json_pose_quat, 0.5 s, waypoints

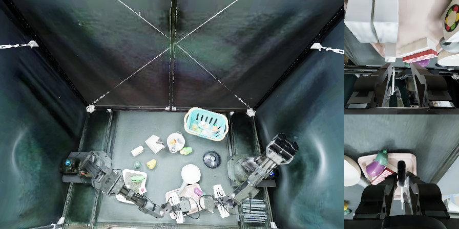R -183 -237 104, -5 38 -92, -98 -20 -2, 10. L -194 -115 62, 22 -74 -64, 96 27 1, 30. Camera -206 -1 1244, 44 -1 -90, 2 -100 2
{"right": {"position": [-0.183, -0.237, 0.104], "rotation": [0.131, -0.760, 0.620, 0.143], "gripper": 0.010}, "left": {"position": [-0.194, -0.115, 0.062], "rotation": [0.343, 0.548, 0.721, -0.251], "gripper": 0.030}}

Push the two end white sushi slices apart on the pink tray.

{"right": {"position": [-0.181, -0.240, 0.110], "rotation": [0.134, -0.753, 0.627, 0.149], "gripper": 0.000}, "left": {"position": [-0.203, -0.086, 0.094], "rotation": [0.344, 0.543, 0.719, -0.265]}}
